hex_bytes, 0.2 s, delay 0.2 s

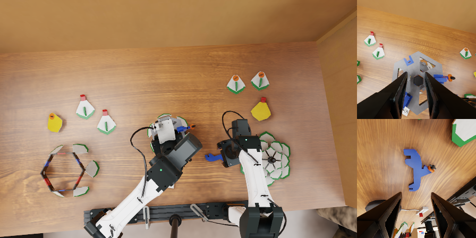R 198 1038 -24, -21 96 -17, 29 -11 -95, 56. L -36 866 62, -15 79 59, 96 -3 28, 33. Camera 1115, 1 99 12, 100 -1 0

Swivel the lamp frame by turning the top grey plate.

8008008008008008006AF7F9800809800800800C08
